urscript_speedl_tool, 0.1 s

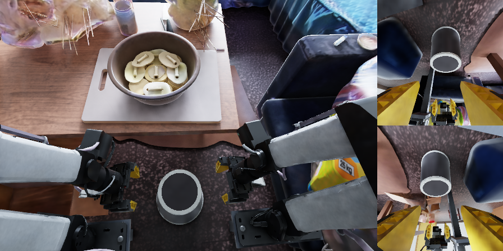R 125 609 116, -42 90 -11, 14 -6 -99, 71. L -139 610 96, 43 90 -5, -2 6 100, 71. Camera 983, 3 89 45, 100 -4 0

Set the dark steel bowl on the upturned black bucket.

speedl(in_tool([-0.045, -0.072, -0.107, 0.05, 0.03, -0.69]), a=5) # right
rq_move(76) # right
speedl(in_tool([-0.028, 0.071, -0.118, -0.08, 0.05, 0.69]), a=5) # left
rq_move(70) # left
